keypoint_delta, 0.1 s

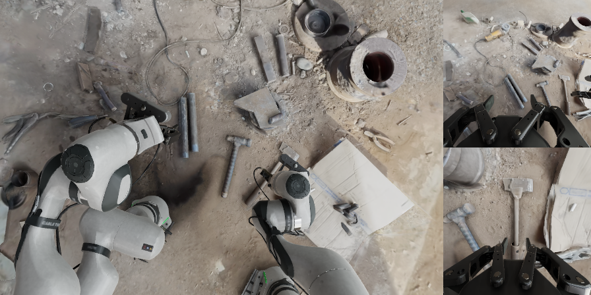R 217 1076 -52, 0 100 -1, 78 0 -62, 49. L -168 778 148, 25 88 40, 88 -3 -48, 89. Camera 1172, 1 100 8, 100 -1 0

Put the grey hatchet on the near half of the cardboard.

R497501499504500499497500505
